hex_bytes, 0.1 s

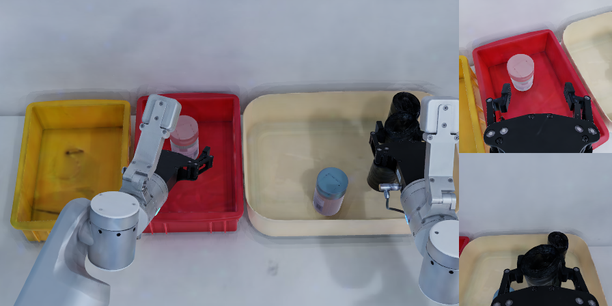R 241 813 553, -3 34 94, 100 0 3, 44. L -75 900 580, 27 51 81, 95 -2 -31, 69. Camera 1039, 0 84 54, 100 0 0

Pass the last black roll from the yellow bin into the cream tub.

7BD8218177E97F3811FF67F77E381680E7F17F4000
